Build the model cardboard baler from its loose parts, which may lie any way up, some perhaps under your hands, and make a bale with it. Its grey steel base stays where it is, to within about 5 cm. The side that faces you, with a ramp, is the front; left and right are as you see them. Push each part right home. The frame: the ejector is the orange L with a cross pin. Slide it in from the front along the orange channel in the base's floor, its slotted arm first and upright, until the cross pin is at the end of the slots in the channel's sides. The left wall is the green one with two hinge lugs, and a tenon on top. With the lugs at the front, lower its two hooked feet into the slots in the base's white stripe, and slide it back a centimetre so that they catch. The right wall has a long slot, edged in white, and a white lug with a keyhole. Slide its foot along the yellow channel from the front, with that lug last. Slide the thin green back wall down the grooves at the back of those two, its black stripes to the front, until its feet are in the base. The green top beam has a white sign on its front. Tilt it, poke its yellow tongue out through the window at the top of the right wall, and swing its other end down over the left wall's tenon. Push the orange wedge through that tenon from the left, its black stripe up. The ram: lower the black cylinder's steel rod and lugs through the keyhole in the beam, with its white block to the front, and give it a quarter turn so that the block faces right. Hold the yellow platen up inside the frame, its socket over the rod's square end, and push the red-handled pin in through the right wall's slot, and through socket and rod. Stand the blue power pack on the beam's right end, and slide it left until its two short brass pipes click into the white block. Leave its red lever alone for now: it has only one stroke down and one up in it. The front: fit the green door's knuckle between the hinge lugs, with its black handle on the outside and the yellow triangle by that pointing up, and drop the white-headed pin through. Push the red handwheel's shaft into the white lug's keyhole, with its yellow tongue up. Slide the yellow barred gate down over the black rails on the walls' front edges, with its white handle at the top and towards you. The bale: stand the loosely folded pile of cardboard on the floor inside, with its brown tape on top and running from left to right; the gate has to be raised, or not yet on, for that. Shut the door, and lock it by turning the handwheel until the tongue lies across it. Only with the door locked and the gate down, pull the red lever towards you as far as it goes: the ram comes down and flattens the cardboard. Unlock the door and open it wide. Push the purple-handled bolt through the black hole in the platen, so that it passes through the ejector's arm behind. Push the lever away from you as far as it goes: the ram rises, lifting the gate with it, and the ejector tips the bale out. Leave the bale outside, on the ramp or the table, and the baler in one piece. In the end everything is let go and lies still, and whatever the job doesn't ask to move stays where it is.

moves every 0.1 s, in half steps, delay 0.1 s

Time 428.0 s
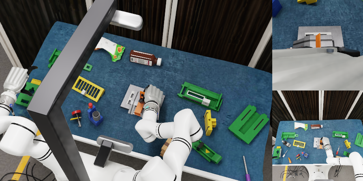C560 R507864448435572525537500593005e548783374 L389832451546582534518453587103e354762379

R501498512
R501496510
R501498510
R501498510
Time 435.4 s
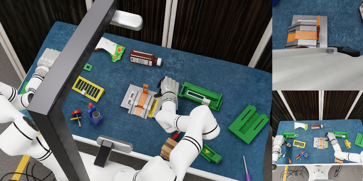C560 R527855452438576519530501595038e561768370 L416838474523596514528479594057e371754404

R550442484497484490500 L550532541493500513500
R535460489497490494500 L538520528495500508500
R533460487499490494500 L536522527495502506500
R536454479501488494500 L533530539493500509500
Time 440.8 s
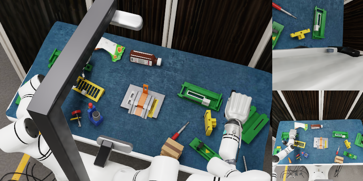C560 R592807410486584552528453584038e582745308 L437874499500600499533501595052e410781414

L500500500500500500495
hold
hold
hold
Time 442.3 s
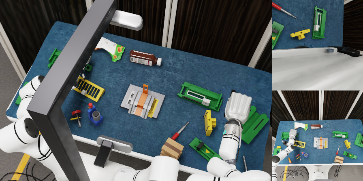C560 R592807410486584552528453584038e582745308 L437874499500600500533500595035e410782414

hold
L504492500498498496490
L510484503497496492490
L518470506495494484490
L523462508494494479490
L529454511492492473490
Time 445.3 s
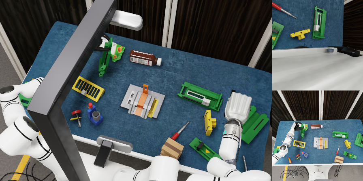C560 R592807410486584552528453584039e582745308 L471822494598518500500501600035e386787404

L510480479501500490490
L507486487501500492490
L505488490501502494490
L505488490
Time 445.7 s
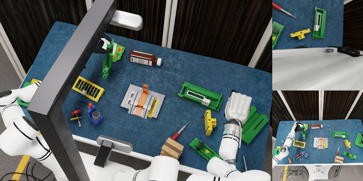C560 R592807410486584552528453584039e582745308 L473820490599512499501500600035e384789401

L507488489501502494490
L505490488
L503490490500500496490
L507490489500502496490
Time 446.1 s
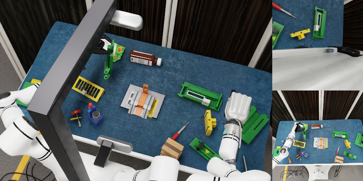C560 R592807410486584552528453584039e582745308 L474818487600509498502500600035e383790400

L503494494
L500496500
L502496502
L500496502
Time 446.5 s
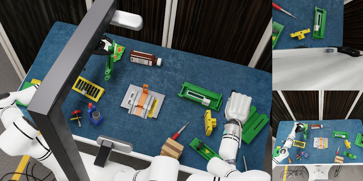C560 R592807410486584552528453584039e582745308 L475817486600508497503501600035e382790399

L500496502
L500496502
L502496502
L502496502
L500496502
L500496502
L500496502
L500496502
L502496502
L500496502
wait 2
L509496473498506498490
L515494445496512498490
L523496428494514497490
L525496430498510498490
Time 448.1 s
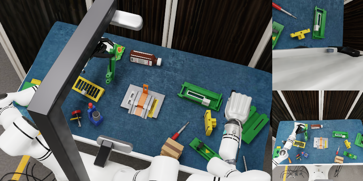C560 R592807410486584552528453584039e582745308 L477816479600506492508502600036e380789398

L524494434498508498490
L536494439502512496490
L545492444505516494490
L549492446505516494490
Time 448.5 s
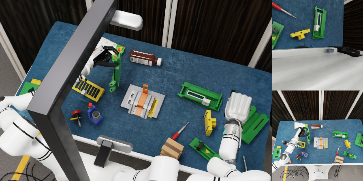C560 R592807410486584552528453584039e582745308 L483814467599504484515501599036e378790395

L533492465504510496490
L525504466500514498490
L521512464496516498490
L523510464494516497490
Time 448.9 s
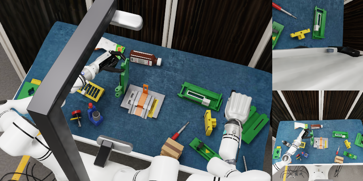C560 R592807410486584552528453584039e582745308 L489814459597502475525499597036e380794393

L516512475496512498490
L512516483498510498490
L509516487498508498490
L507512491496506500490
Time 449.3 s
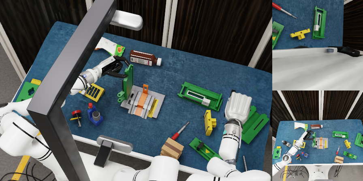C560 R592807410486584552528453584039e582745308 L492816454594500467533501594036e381796392

L505512494
L504516496
L504516496
L502514498
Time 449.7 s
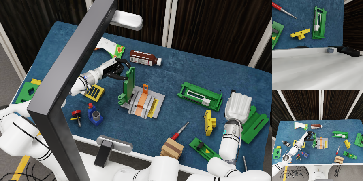C560 R592807410486584552528453584039e582745308 L493819453594500465535502594036e382798390

L500508500e509516487
hold
hold
hold
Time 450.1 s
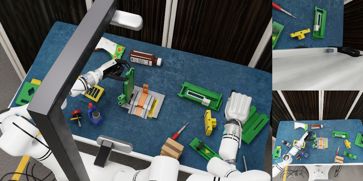C560 R592807410486584552528453584039e582745308 L493820453594500465535502594036e383800388

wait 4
L502506500
L502512500
L502510500
L502510500
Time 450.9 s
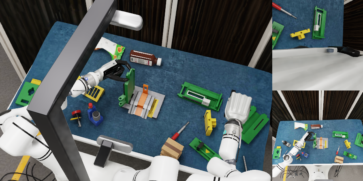C560 R592807410486584552528453584039e582745308 L494822453594499465535502594036e384801387

L502512500500500498490e516520483
L500510500e514516483
L502502500
L506502499
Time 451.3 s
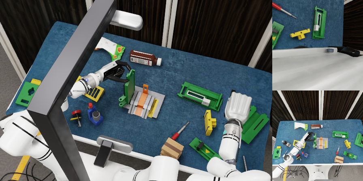C560 R592807410486584552528453584039e582745308 L494824453594499465535502594036e386804385

L506504497
L506504497
L504504496
L504504496
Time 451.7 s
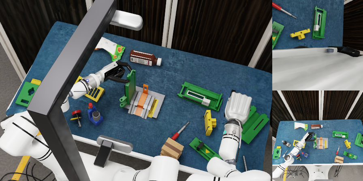C560 R592807410486584552528453584039e582745308 L494825453594499465535502594036e387805384

L502504496
L502504496
L502504496
L502504496
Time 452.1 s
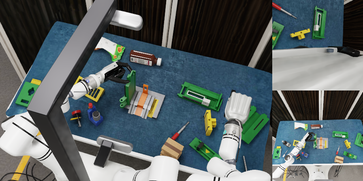C560 R592807410486584552528453584039e582745308 L494826453594499465535502594036e388806384

L502504498
L502504498
L502504496
L502506496
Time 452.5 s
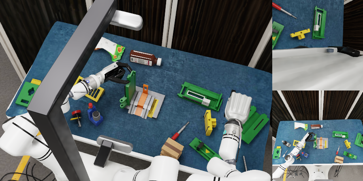C560 R592807410486584552528453584039e582745308 L494826453594499465535502594036e389806383

L502506496
L502506496
L502508496
L502508496
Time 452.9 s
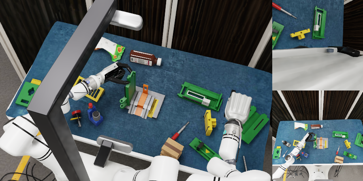C560 R592807410486584552528453584039e582745308 L494828453594499465535502594036e389807382

L502506496
L500500500
L500500500
hold
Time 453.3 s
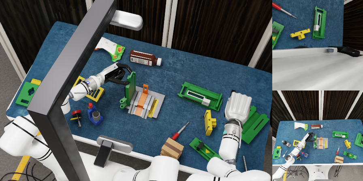C560 R592807410486584552528453584039e582745308 L494828453594498465535502594036e390808381

hold
hold
L502502500
L504504500
L504502502
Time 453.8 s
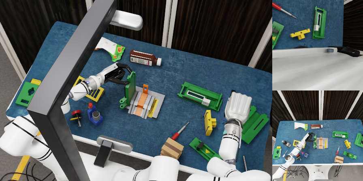C560 R592807410486584552528453584039e582745308 L494829453594498465535502594036e390808381

L504502502
L504502504
L504502504
L504502504502500500490
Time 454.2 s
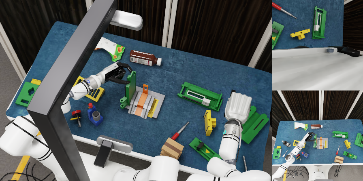C560 R592807410486584552528453584039e582745308 L495829454594498465535502594036e391808382

L504502504
L503502506
L504502504
L504502502
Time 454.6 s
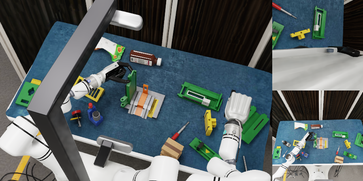C560 R592807410486584552528453584039e582745308 L495829455594498465535501594036e393808382

L500500500
hold
hold
hold
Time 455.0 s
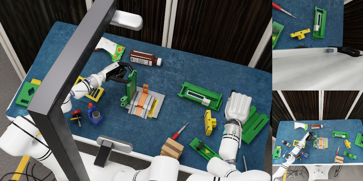C560 R592807410486584552528453584039e582745308 L496829455594498465535501594036e393808382

R513506507498506496492 L500500500500500500516
R525512514495514491492 L500500500500500500516
R529526531493518493500 L494496503500500500512
R530538545490516495500 L485492507500500500505
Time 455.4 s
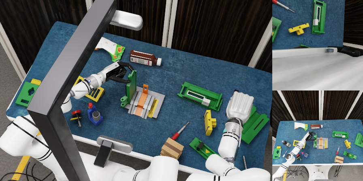C560 R596809411494586550531454583037e583747311 L496828455594498465535501594040e392808382

R530542545490514495500 L481492506
R520546546486510495500 L475490508
R512552547482510494500 L471486509
R507554551482508494500 L467484511
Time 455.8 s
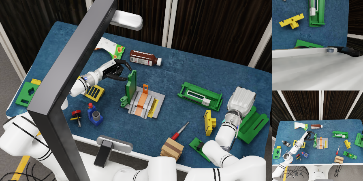C560 R603817419504591541537460584037e585753322 L491826457594498465535501594041e388805384

R497556550480508496500 L466480515503498510500
R491558549476506496500 L464476521508496521500
R484550545480504496500 L468478523510494523500
R478544538480504494500 L461476527510494523500
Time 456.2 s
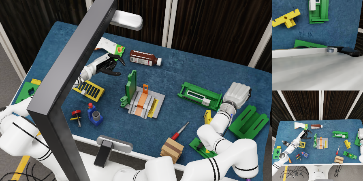C560 R604828428510596527540472587037e583758337 L485820461594506467533501595041e380796390

R473546536478504494500 L453470530510496525500
R468546539478504494500 L446466537510494527500
R462542537481502492500 L445468535510494525500
R457540534481502492500 L441470531510494525500
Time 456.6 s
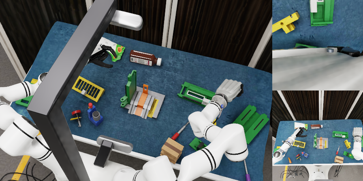C560 R600837435516598511542483589037e577762351 L476814467593523472529500596041e372777399

R453542534481502492500 L439470533510494523500
R466528525486502495500 L460480522506496517500
R460526524489500493500 L456482518506496517500
R455530526485502487500 L446482515508494521500
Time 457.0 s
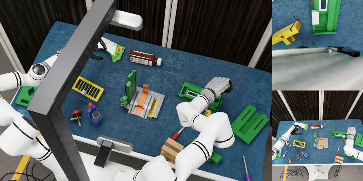C560 R593844440522598499542491590037e569766363 L466809472590536477526498597041e368761401

R437540532481500484500 L431476526512492525500
R456528522489498491500 L456486516507494515500
R458524518491500491500 L455488512507494515500
R460528516490502483500 L443488509508492521500
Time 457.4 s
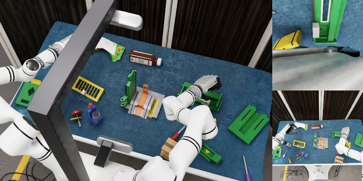C560 R584849445530595490542496591037e557772372 L456805475586548483522496597041e366749399

R440534523488498483500 L430484518512490523500
R453534514487496485500 L428486513512488525500
R471526507489498487500 L427492505512488527500
R482524502491498489500 L435492506510490523500
